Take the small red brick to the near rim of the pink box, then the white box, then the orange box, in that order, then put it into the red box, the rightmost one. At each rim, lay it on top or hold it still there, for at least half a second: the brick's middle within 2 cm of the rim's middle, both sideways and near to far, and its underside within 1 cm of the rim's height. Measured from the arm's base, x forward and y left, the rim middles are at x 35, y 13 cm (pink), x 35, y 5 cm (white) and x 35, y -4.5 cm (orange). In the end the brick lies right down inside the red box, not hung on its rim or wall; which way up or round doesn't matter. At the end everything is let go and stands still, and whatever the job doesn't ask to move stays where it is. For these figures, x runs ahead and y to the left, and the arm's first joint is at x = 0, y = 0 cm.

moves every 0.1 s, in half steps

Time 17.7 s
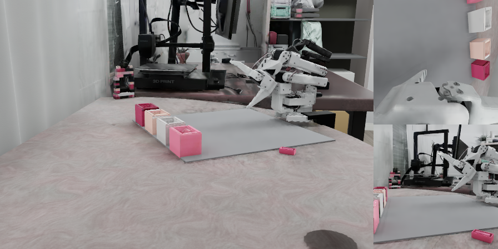C514 R537547504442579481579560511114

R507498481503486495484
R511496461504470491484
R515496449506462487475
R515498448507462485483
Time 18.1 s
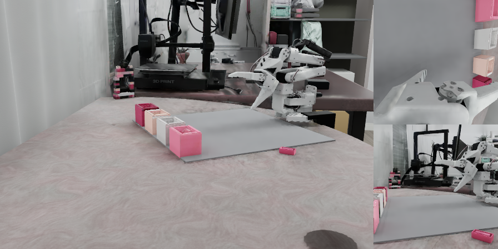C514 R539547497453585474580553528090

R516498446509462486475
R517498444509462486483
R519502440511464485475
R520502439513464486483
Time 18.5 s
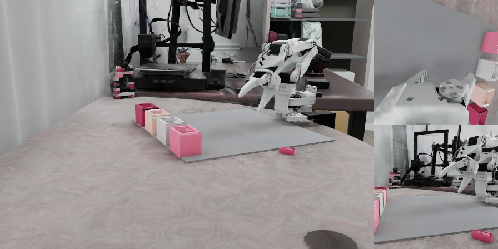C514 R543547486470591471576542551060

R521504435515464487475
R522506429517464488483
R516506457510478492490
R515506458510482492492
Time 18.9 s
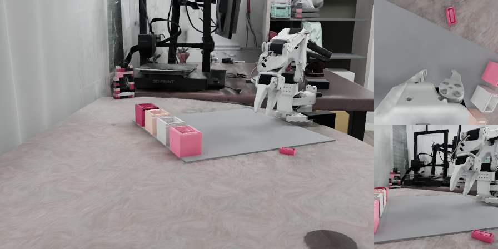C514 R546547475482595474567531567038

R519506440515478491493
R519508449514480493500
R520512452517482492500
R521512441519482491500
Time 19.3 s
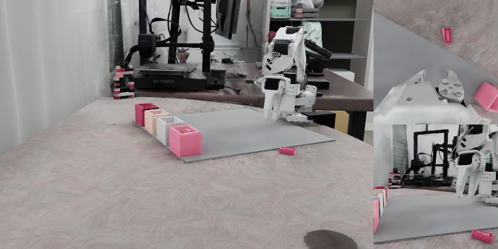C514 R549548464490598482559520578033

R521514441517482492500
R515510467511488496500
R512510475510492498500
R512508470510494498500
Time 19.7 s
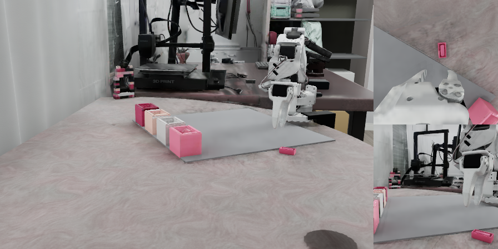C514 R551550456494599490554511583033

R512510470508492497500
R511510476507492499500
R508508482507494499500
R506504487
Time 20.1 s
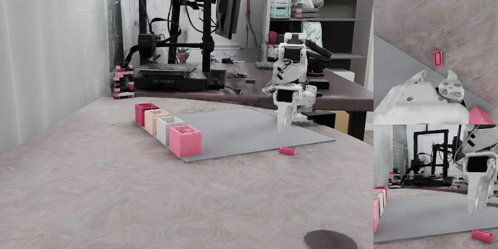C514 R553552452496600495552507585033

R505506489
R506506487503496499500
R506508487
R506508487
